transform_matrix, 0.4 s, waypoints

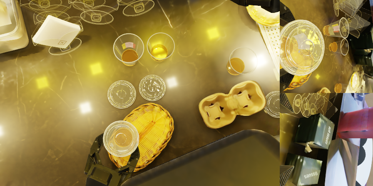R 485 -347 280, 80 18 -57, 23 -97 2, 103. L 172 82 131, 64 -53 -56, -64 -77 -1, 82. Camera 166 29 902, 15 -5 -99, -30 -95 0
right matrix: 0.551 0.231 0.802 0.485 0.151 -0.973 0.177 -0.347 0.821 0.024 -0.571 0.280; gripper: 0.103
left matrix: 0.428 -0.642 0.636 0.172 -0.366 -0.767 -0.528 0.082 0.826 -0.007 -0.563 0.131; gripper: 0.082

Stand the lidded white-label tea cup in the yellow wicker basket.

left matrix: 0.440 -0.645 0.624 0.128 -0.367 -0.764 -0.531 0.075 0.819 0.005 -0.573 0.121; gripper: 0.071
